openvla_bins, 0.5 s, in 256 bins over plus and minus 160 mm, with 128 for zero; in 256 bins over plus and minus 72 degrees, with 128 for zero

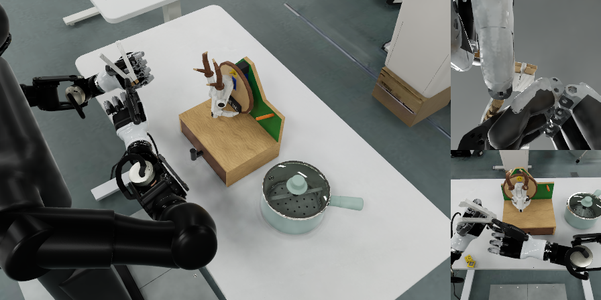R -229 -166 981, 18 -97 -14, -24 -18 95, 14, tips -66 138 177, -68 169 195, -65 125 143, -84 131 130, -103 137 119. L -229 -208 978, 10 -15 -98, 91 -38 15, 9, tips 38 120 194, 42 163 208, 45 124 154, 66 127 145, 87 134 139. Camera 998, 0 -59 -81

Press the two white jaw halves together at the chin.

129 128 128 128 128 128 0 128 128 128 128 128 128 128 128 128 128 128 128 128 128 128 128 128 128 128 128 128 43 128 128 128 128 129 128 128 128 128 128 128 128 128 128 128
